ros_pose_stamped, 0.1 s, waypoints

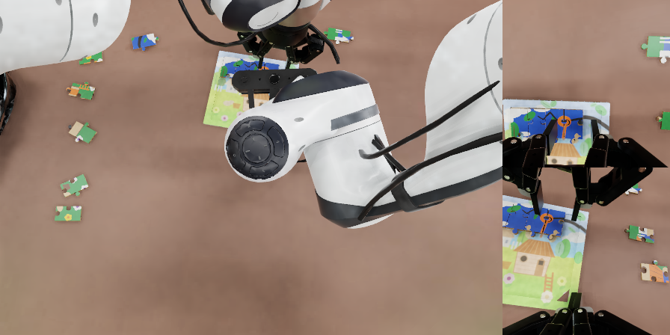R 361 -87 19, 44 -15 -88, -1 -99 16, 0. L 480 -62 37, 3 6 -100, -15 -99 -7, 43. Camera -4 -24 866, 33 0 -94, 3 -100 1
right_pose: {position: {x: 0.3611, y: -0.0867, z: 0.0192}, orientation: {x: 0.971, y: 0.014, z: 0.227, w: 0.081}}
right_gripper: {position: 0.0000}
left_pose: {position: {x: 0.4803, y: -0.0616, z: 0.0373}, orientation: {x: -0.997, y: 0.074, z: -0.014, w: 0.034}}
left_gripper: {position: 0.0425}

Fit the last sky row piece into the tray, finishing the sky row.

right_pose: {position: {x: 0.3609, y: -0.0866, z: 0.0192}, orientation: {x: 0.970, y: 0.014, z: 0.230, w: 0.081}}
left_pose: {position: {x: 0.4765, y: -0.0554, z: 0.0505}, orientation: {x: -0.996, y: 0.076, z: -0.006, w: 0.039}}
left_gripper: {position: 0.0424}
